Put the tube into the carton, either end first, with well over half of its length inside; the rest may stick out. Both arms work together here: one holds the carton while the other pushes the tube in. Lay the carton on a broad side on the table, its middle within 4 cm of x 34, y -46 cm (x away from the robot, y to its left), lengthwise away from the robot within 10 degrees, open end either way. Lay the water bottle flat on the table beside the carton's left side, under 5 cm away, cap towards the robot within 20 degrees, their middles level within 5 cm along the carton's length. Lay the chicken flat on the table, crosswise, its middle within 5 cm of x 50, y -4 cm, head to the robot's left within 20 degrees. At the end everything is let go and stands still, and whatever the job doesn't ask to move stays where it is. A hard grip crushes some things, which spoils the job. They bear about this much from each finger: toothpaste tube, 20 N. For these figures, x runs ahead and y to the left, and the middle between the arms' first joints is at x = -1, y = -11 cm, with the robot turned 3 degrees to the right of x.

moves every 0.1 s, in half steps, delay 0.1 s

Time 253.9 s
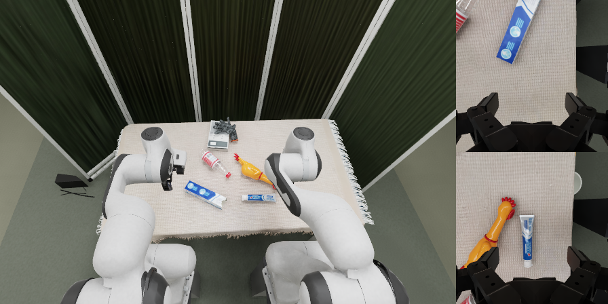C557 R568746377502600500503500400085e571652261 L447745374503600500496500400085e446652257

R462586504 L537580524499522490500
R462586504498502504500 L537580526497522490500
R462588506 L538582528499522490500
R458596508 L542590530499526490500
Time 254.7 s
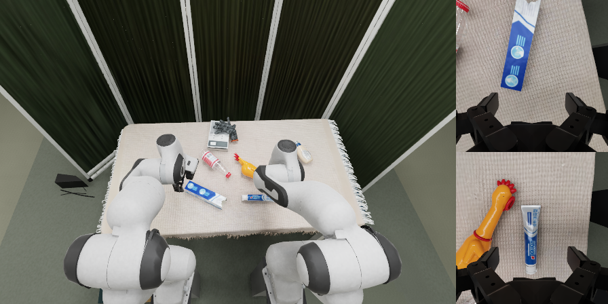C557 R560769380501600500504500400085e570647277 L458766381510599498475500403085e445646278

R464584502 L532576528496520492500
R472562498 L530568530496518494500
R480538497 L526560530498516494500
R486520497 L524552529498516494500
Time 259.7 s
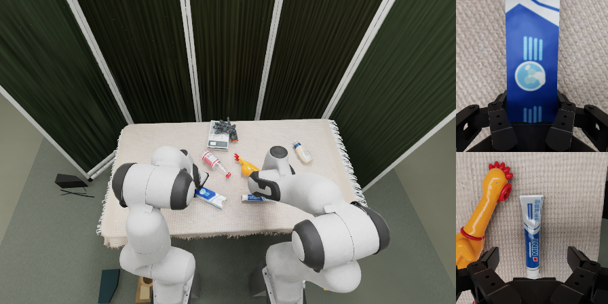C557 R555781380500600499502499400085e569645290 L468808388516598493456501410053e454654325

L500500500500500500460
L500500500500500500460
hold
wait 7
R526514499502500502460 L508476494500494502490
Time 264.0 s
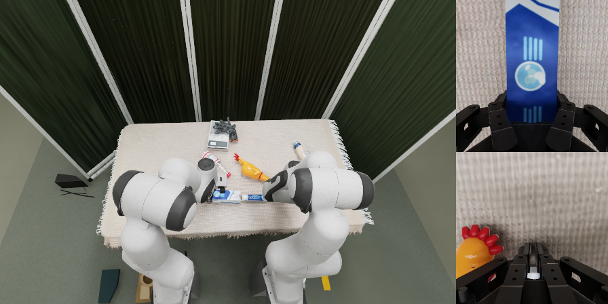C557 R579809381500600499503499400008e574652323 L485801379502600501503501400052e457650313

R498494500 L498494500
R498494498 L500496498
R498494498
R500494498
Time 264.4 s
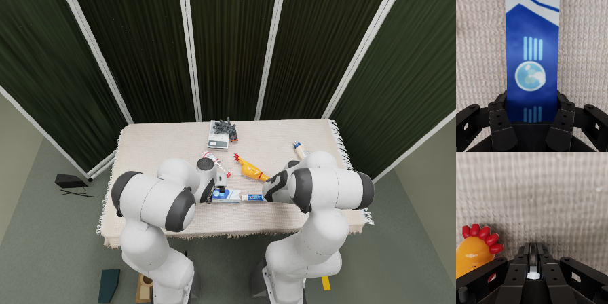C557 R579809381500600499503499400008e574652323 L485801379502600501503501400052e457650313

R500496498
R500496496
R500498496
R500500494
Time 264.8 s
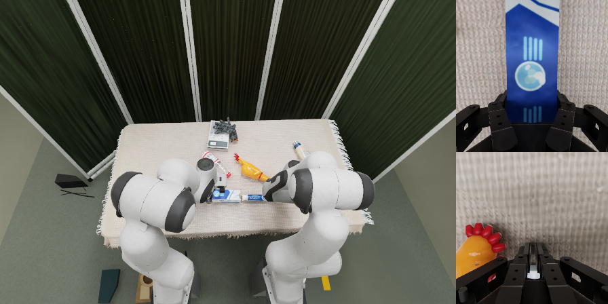C557 R579809382500600500503500400008e574651322 L485801379502600501503501400052e457650312

R500500494
R500500494
R498500494
R498500496
hold
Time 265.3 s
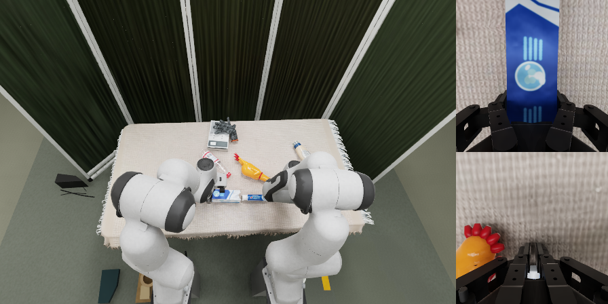C557 R579809381500600500503500400008e574651322 L485801379502600501503501400052e457650312

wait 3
R494500500 L498506498
R486500499 L498510496
R474500499 L498510496
R462500498 L500510498
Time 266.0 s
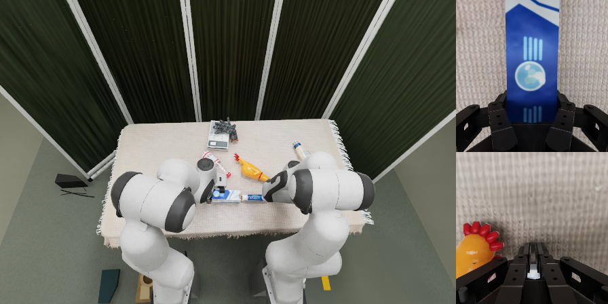C557 R578809381499600500504500400008e573651322 L485801379502600501503501400052e457650312

R454500497 L502508500
R448500499 L502508502
R452502499 L508508502
R456504500 L512508503
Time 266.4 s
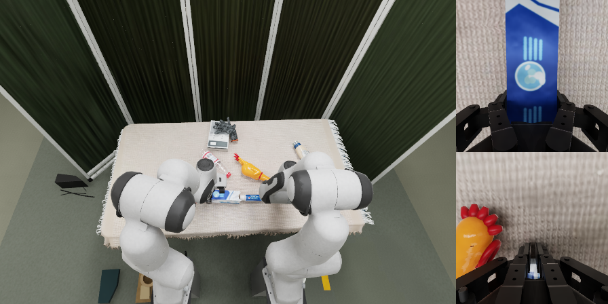C557 R573809381499600499504500400008e572651322 L484801378502600501503501400052e457650312

R466506498 L522508503
R474508499 L530506504
R482508499 L542506506
R486508501 L552504509
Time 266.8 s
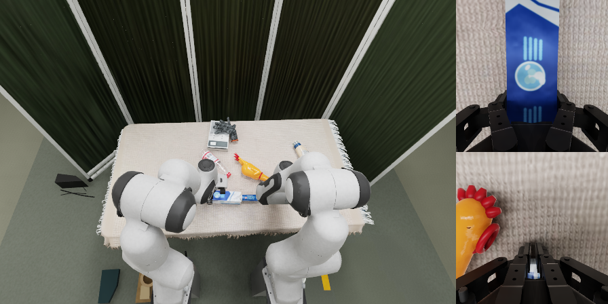C557 R569809381499600499504499400008e571651322 L486801378501600501502501400052e457650313

R490506501 L558502509500498502490
R490506501 L562498509500498504490
R490506501 L562496509500498508490
R490506501 L562494509498496508490
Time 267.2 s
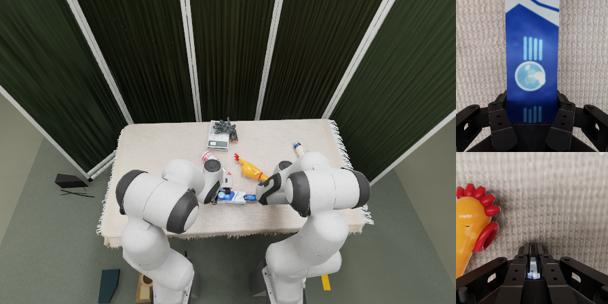C557 R568809380499600499504499400008e571651322 L492801378501600501501501400052e459650313

R492506502 L562494509497496510490
R496506504 L562494509497496510490
R500506504 L562494509499496510490
R502506504 L562496509500496508490
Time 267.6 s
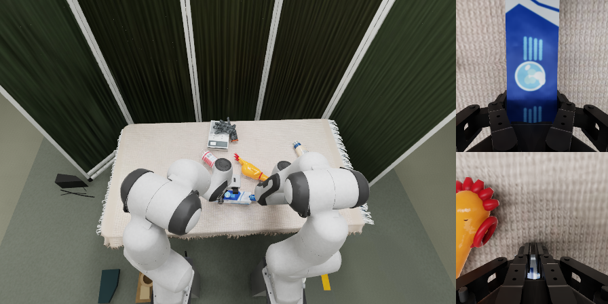C557 R567809380499600499503499400008e570651322 L499799378496600501501501400052e461650313

R504506504 L560498509500496506490
R504506504 L560502509
R504506502 L556502509
R504506502 L552504509
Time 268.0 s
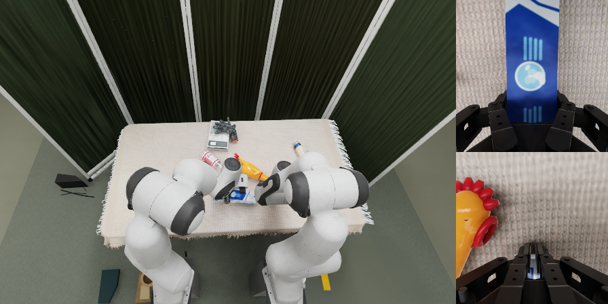C557 R567809380499600499503499400008e570651322 L506798378494600501501501400052e464651314

R504506502 L546504509
R502506502 L536502508
R502506502 L532502508
R502506502 L532502508
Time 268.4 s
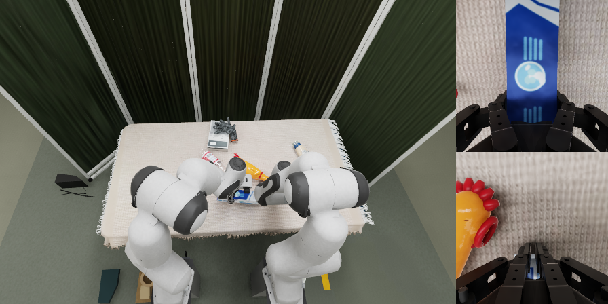C557 R567809381499600499503499400008e570651322 L511799378494600501501501400052e466652315

R502506502 L534502506
R502506502 L538502506
R502506502 L536502506
R502506502 L532502506
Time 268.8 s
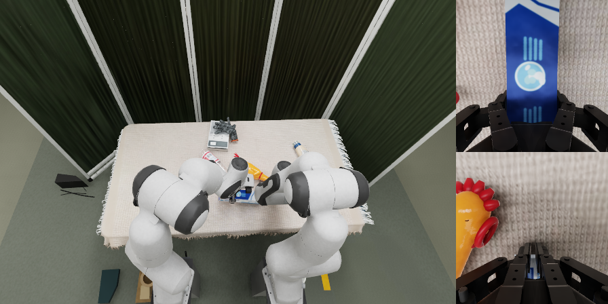C557 R567809381500600500503500400008e570651322 L513799379494600501501501400052e467652316

R502506502 L526502505
R502506502 L520502505
R502506502 L518502505
R502506502 L518502505
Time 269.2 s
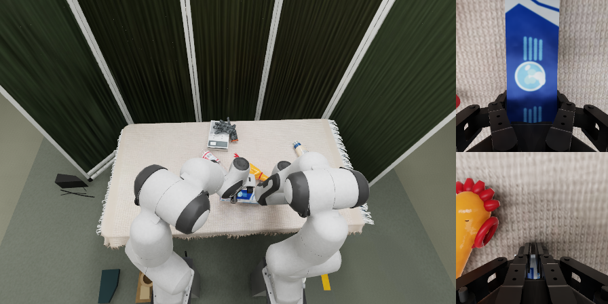C557 R567809381500600500503500400008e570651322 L514799379494600501502501400052e467653316

R502506502 L518502505
R502506502 L512502505
R502506500 L506502502
R502506500
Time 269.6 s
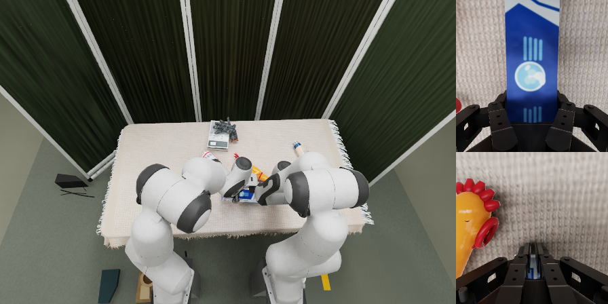C557 R567809381500600500503500400008e570651322 L516799379493600501502501400052e468653317

R502506500
R502506500
R502506500
R516480501
R532454502
R536446502
R540420504500500500540
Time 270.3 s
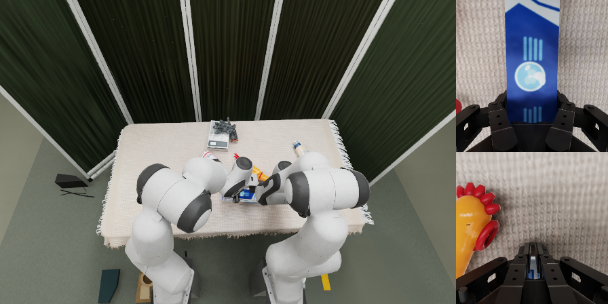C557 R568808381500600500501500400008e570651321 L517799379493600501503501400052e468654317

R540400506500500500540
R540388508500502500540
R521376525502510500540 L498464500501500490490
R502370542502520500540 L498430500499500480490
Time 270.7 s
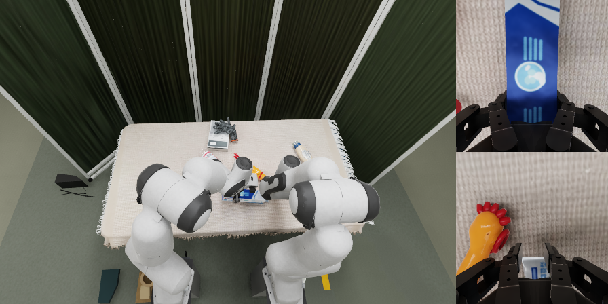C557 R573798383500600500499500400034e572648311 L517799379493600501503501400052e468653317

R483394553500528500532 L488402499500502472490
R473420557498534500523 L474382493502504468490
R467448554498532500515 L461382484504506470490
R463470554496532500506 L438402470503506476490
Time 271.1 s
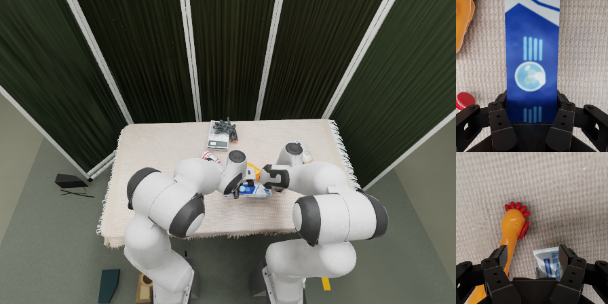C557 R571785391500600502485502401067e572646302 L517789382505600500505500400052e463650311

R463482554496532502500 L420424461501506480490
R465488554494532502500 L412444459501506484490
R474492543494524502500 L428460464501506488490
R476492539494520502500 L436472466501506490490
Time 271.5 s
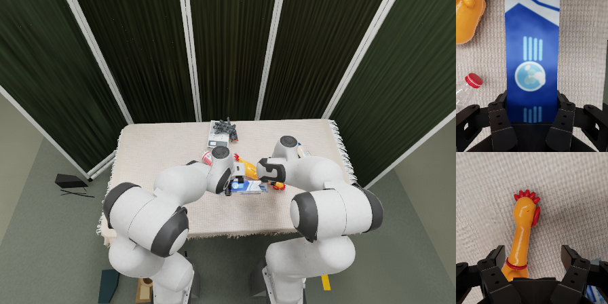C557 R566783398500600502469502405070e571647306 L507780380513599501505500400052e454646300

R476492533494518502500 L448478469500506492490
R478490531496516502500 L454484471500506494490
R478488527496514502500 L459486474500504494490
R481488523496510502500 L463486476500504494490
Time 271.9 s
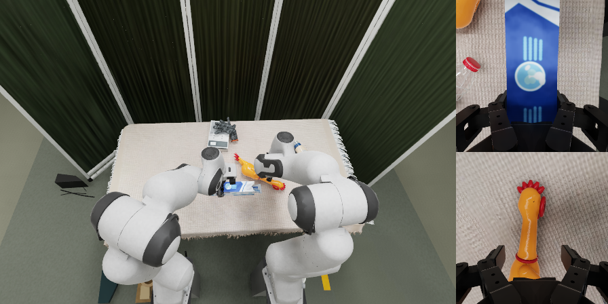C557 R564783403500600502461502408070e570648310 L499778378513599501505501400052e450646294

R483488517496508502500 L469486478500506494490
R485486515496508500500 L471486480500506494490
R485486513496508500500 L473486482500506494490
R485486513496508500500 L475486483500506494490
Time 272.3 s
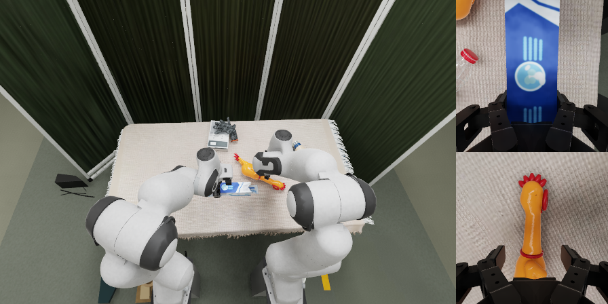C557 R562784405500600502456502410070e570648313 L495778377513599501505501400052e448645292

R487486513496506500500 L475486483500506494490
R491486510494504500500 L481486483500506494490
R494486508 L487486483500506494490
R496486504 L493488484500506494490
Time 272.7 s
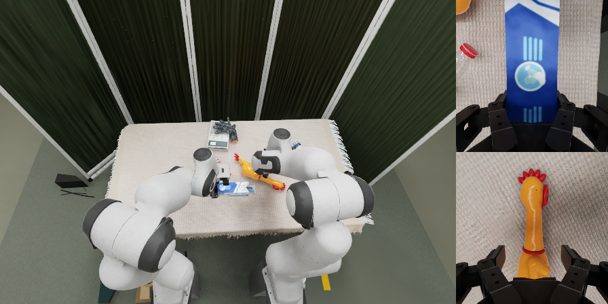C557 R561784407500600502453501412070e570648314 L493778377514599501505500400052e447645291

R496486504 L495488484500506494490
R496484502 L497488486500504494490
R496484502 L501492490
R496486502 L504494492
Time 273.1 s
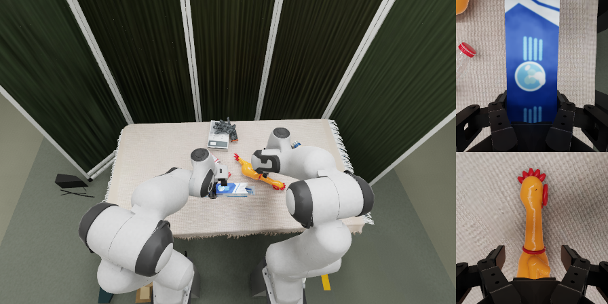C557 R561783407500600500453500412070e570649315 L491777376515599501503500400052e446645289

R498488500 L506498496
R502492498 L506502498
R504496496 L504504502
R504496496 L502504502
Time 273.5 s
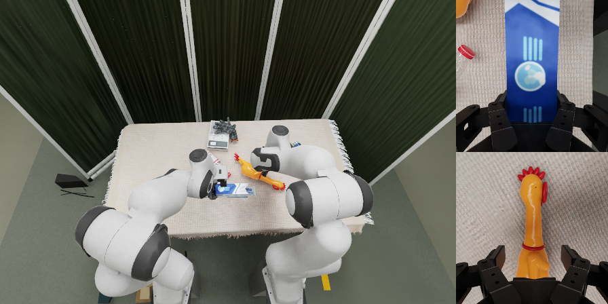C557 R560782408500600499453499412070e569649315 L492776374517599501502501400052e445645287

R504498496 L500504504
R502498496 L500504504
R500498496 L500504504
R500498496 L500504504
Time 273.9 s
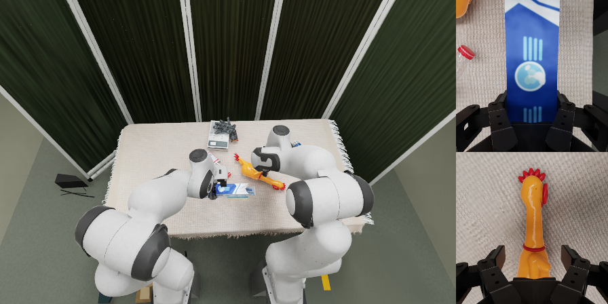C557 R560782408500600499453499412070e570649315 L492776374517599501502501400052e445645287

R500498496 L502504504
R500500496 L502502504
R500502496 L502502504
R500502496 L502500506
